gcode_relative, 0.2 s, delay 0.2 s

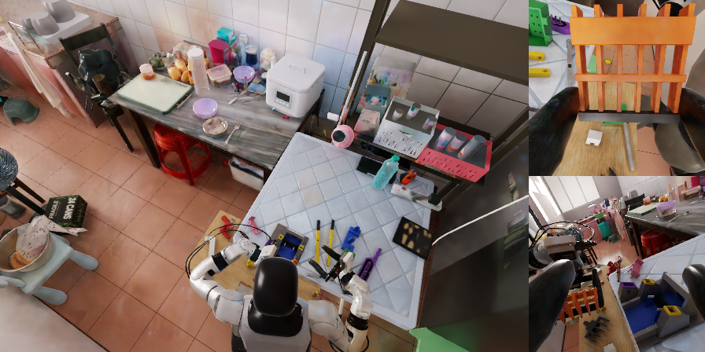R 207 -148 233, 64 77 1, 73 -60 -34, 83. L 162 -24 154, -40 -87 -28, -90 32 28, 73. Camera -139 36 1199, 57 3 -82, 8 -100 2

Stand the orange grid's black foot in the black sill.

T1 G91 G1 X-8.8 Y4.0 Z-4.6 A0.7 B-0.4 C2.8 S82.6
T2 G91 G1 X-0.6 Y-9.2 Z4.5 A-1.9 B1.4 C0.6 S32.8
